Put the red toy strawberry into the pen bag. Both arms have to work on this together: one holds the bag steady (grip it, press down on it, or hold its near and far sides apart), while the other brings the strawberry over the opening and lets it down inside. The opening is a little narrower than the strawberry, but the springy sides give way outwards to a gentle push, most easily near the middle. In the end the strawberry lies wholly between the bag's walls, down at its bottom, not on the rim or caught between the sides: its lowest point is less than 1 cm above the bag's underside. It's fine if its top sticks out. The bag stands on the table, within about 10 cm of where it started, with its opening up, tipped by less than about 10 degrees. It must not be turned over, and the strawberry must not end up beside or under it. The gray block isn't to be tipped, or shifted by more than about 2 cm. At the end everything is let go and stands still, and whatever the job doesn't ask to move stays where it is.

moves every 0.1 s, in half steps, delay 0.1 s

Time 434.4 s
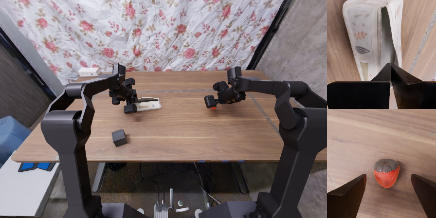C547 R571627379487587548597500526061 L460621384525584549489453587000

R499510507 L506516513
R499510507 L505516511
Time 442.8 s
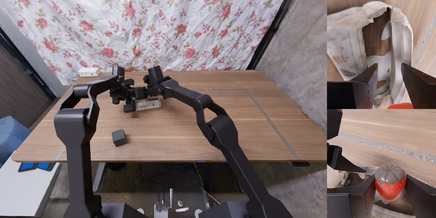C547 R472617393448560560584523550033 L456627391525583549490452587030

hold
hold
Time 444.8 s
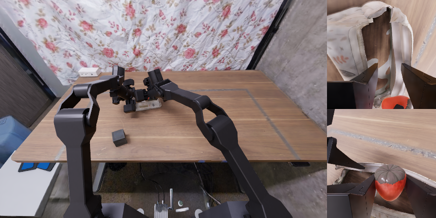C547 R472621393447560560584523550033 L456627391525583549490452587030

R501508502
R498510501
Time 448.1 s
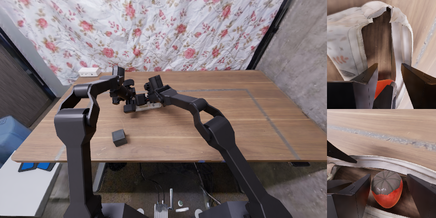C547 R472628394447559562584523550039 L456627390525584549490452587030

R506490493
R511480484
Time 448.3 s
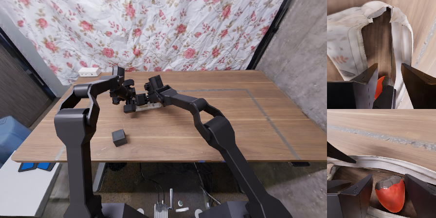C547 R472628393447559561584523550043 L456627390525584549490452587030

R522458475
R527446467
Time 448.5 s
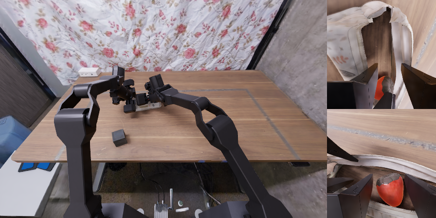C547 R474624391448559561584523550043 L456627390525584549490452587030

R534444462
R534448457
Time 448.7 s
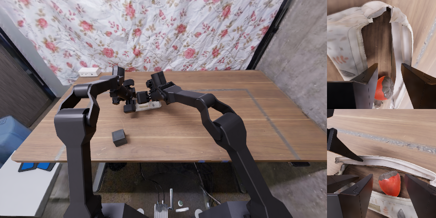C547 R477618387447559562584523550043 L456627390525584549490452587030

R529458466
R520466472
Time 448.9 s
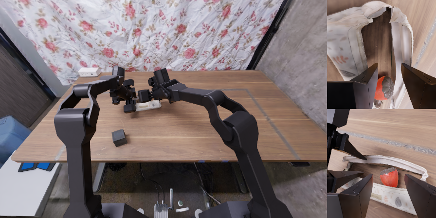C547 R480613384447559562584523550043 L456627390525584549490452587030

R510482487
R505496496
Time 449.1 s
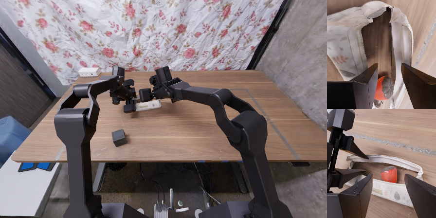C547 R481610382447558562584523550043 L456627390525584549490452587030

hold
hold
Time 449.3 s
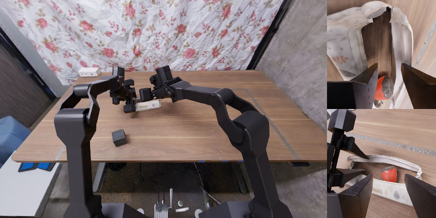C547 R482611382447559562584523550043 L456627390525584549490452587030

hold
hold
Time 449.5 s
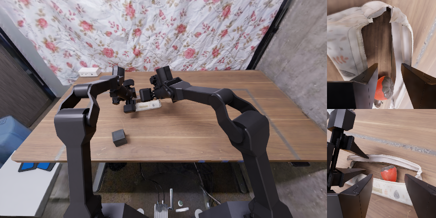C547 R482611382447559562584523550043 L456627390525584549490452587030

L501500493502500499495
L502502484500500500495
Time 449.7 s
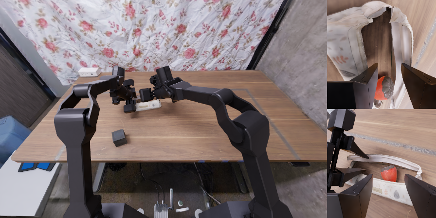C547 R482611382447559561584523550043 L456627390525584549490452587028

L501504482500500500490
L501504487500502500490
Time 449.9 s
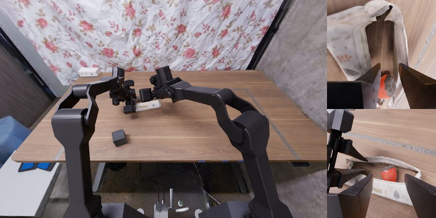C547 R482611382447559561584523550043 L457627388526583549490452587022

L496492486500500500490
L493476483500500500496
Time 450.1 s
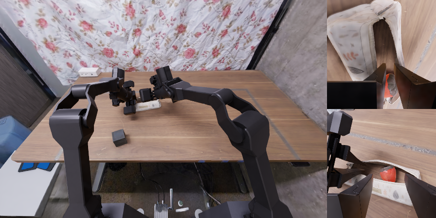C547 R482611382447559561584523550043 L457627387526584548490452587010

L489458479
L485444476
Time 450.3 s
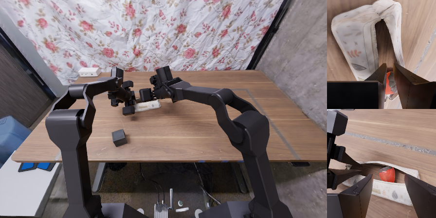C547 R482611382447559561584523550043 L455624385525584548490453588001

L487438475500500500506
L489440474
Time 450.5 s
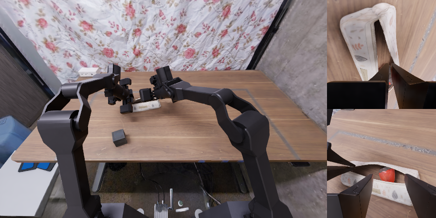C547 R482611382447559561584523550043 L454618382525584548490453588003

L492448482
L493458488
